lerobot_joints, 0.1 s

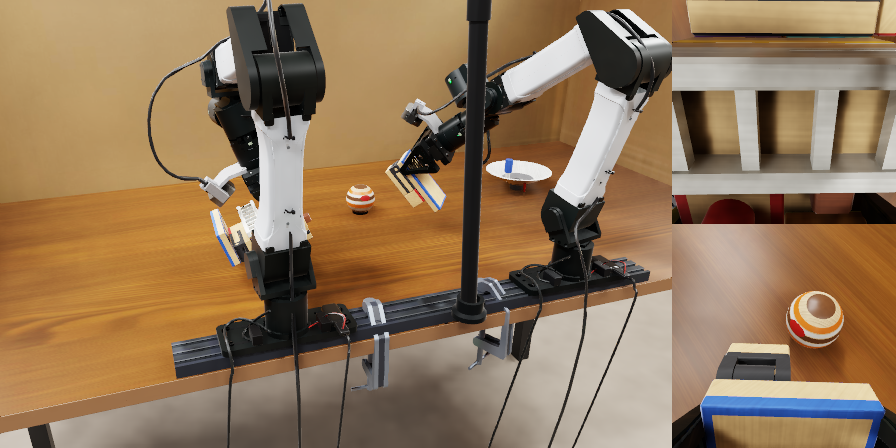R joints 12 76 41 -9 -24 -32, 330 -100 142, 54 56 -63, 78 -62 13, 64. L joints 5 79 59 -75 19 -84, 203 206 135, -6 -34 -94, 100 -4 -4, 63. Camera -722 420 517, 87 -30 -40, -33 -95 -1
{"right_j1.pos": 12.4, "right_j2.pos": 75.8, "right_j3.pos": 41.4, "right_j4.pos": -8.9, "right_j5.pos": -24.4, "right_j6.pos": -32.4, "right_grip.pos": 67, "left_j1.pos": 5.3, "left_j2.pos": 79.2, "left_j3.pos": 59.5, "left_j4.pos": -75.0, "left_j5.pos": 19.3, "left_j6.pos": -83.8, "left_grip.pos": 66}

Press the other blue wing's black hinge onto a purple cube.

{"right_j1.pos": 12.5, "right_j2.pos": 76.2, "right_j3.pos": 40.6, "right_j4.pos": -8.6, "right_j5.pos": -25.6, "right_j6.pos": -32.8, "right_grip.pos": 24, "left_j1.pos": 5.3, "left_j2.pos": 79.2, "left_j3.pos": 59.5, "left_j4.pos": -75.0, "left_j5.pos": 19.3, "left_j6.pos": -83.8, "left_grip.pos": 24}
